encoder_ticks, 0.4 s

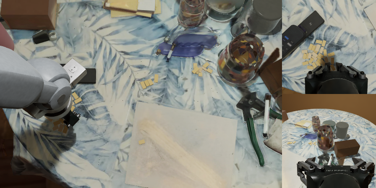R joints -121 72 70 136 20 -31 -37, 306 -330 186, 80 23 -56, 28 -96 1, 102. L joints 133 67 -44 -108 -128 23 -8, 363 220 34, 0 0 -100, -64 -77 0, 18. Camera 136 31 1041, 29 0 -96, 1 -100 0
676,2868,2850,3594,2281,1692,1630,102,3566,2805,1549,824,595,2308,1953,18

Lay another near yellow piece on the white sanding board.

676,2868,2850,3594,2281,1692,1630,102,3590,2817,1554,839,593,2290,1957,18
